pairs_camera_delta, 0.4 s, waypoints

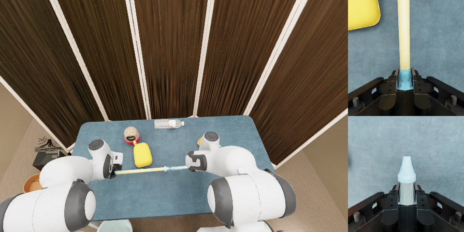R 179 305 1122, 0 64 77, 9 77 -63, 23. L -359 339 1089, 0 64 77, 8 77 -63, 20. Camera 1160, 0 -63 -77

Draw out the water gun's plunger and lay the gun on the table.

R: position x=+60 y=-17 z=+14 rotation rx=+0.0 ry=-1.5 rz=-1.7 grip=-23 | L: position x=+63 y=+1 z=-1 rotation rx=+0.0 ry=-1.6 rz=-1.9 grip=-20
